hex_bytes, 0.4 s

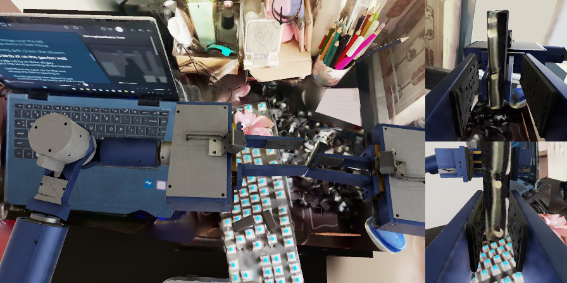R 141 450 103, -99 2 15, 16 20 97, 16. L 102 419 109, 100 0 -3, -3 -20 -98, 33. Camera 592, -3 95 30, 100 3 0

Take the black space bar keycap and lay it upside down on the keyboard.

7E87F37FF8037FC80EFFF83C7F38587F77F58059D0
